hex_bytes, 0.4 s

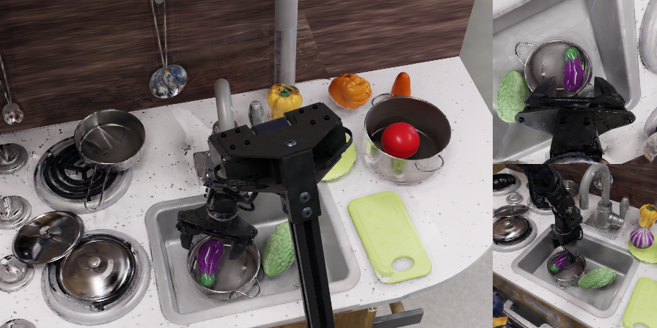R -45 880 573, -17 98 10, -97 -19 15, 50. Camera 937, 0 78 62, 100 0 0

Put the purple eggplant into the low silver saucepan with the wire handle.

7F57E987B79881A894000
